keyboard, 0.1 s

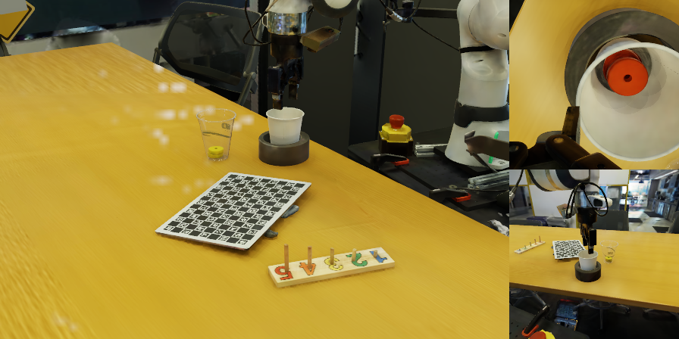R 72 482 1487, 0 100 0, -45 0 -89, 76. Camera 614, 0 40 92, 100 0 0

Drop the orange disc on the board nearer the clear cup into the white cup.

> r12 z8
